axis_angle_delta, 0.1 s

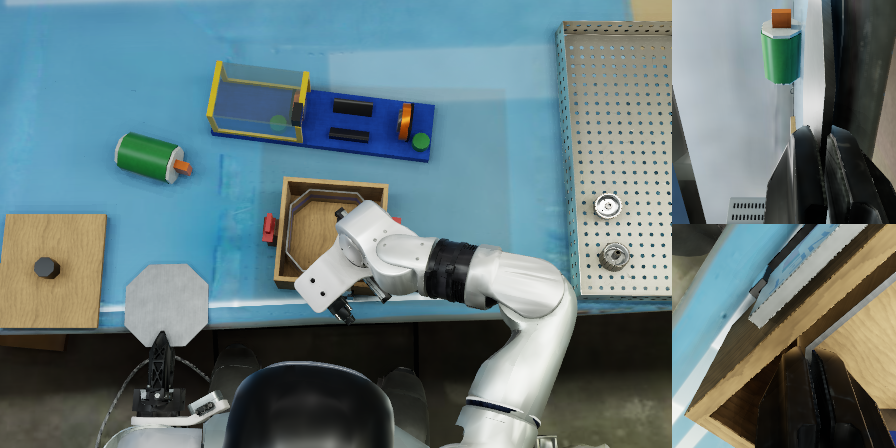R 245 -31 48, -5 2 -100, 69 72 -2, 3. L 129 217 2, 99 10 0, 0 1 -100, 4. Camera 81 -17 955, 24 2 -97, 10 -99 0

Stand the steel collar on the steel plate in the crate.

right position: 0.0 0.0 1.0; rotation: 0.41 -0.88 -0.24 0.3; gripper: 0.0
left position: 0.0 0.0 0.0; rotation: 0.59 0.81 0.08 0.2; gripper: 0.0
